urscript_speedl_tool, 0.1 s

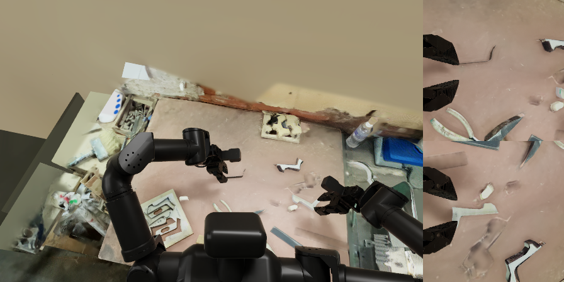R 454 1103 303, -28 94 18, 55 1 83, 39. L 52 1094 435, 36 93 -4, -5 -2 -100, 29. Camera 1176, -1 87 50, 100 1 0

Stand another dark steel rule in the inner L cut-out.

speedl(in_tool([0.000, 0.000, 0.000, 0.00, 0.00, 0.00]), a=5) # right
rq_move(148) # right
speedl(in_tool([0.021, 0.001, 0.005, 0.09, -0.04, -0.19]), a=5) # left
rq_move(174) # left
